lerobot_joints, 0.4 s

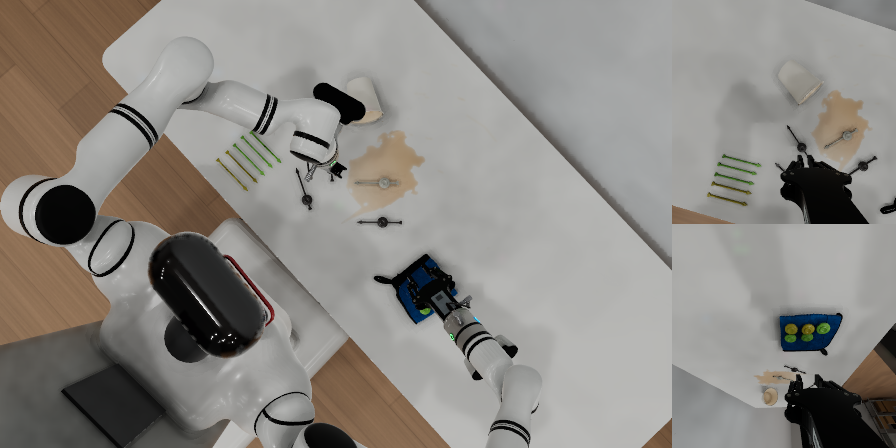R joints 23 67 32 68 147 -48 -113, 294 -205 92, 15 68 -72, -98 21 0, 29. L joints -69 -100 150 70 -70 -67 -81, 327 82 58, 4 -3 -100, 23 -97 4, 13. Camera 197 -74 1321, 5 5 -100, 69 -72 0
{"right_j1.pos": 23.3, "right_j2.pos": 66.8, "right_j3.pos": 31.6, "right_j4.pos": 67.5, "right_j5.pos": 146.6, "right_j6.pos": -47.6, "right_j7.pos": -112.6, "right_grip.pos": 47, "left_j1.pos": -69.1, "left_j2.pos": -99.6, "left_j3.pos": 149.7, "left_j4.pos": 70.2, "left_j5.pos": -70.1, "left_j6.pos": -67.0, "left_j7.pos": -81.2, "left_grip.pos": 21}

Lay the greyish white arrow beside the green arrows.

{"right_j1.pos": 23.3, "right_j2.pos": 66.8, "right_j3.pos": 31.6, "right_j4.pos": 67.5, "right_j5.pos": 146.5, "right_j6.pos": -47.7, "right_j7.pos": -112.7, "right_grip.pos": 44, "left_j1.pos": -77.1, "left_j2.pos": -106.2, "left_j3.pos": 150.9, "left_j4.pos": 59.7, "left_j5.pos": -75.0, "left_j6.pos": -61.9, "left_j7.pos": -34.2, "left_grip.pos": 22}
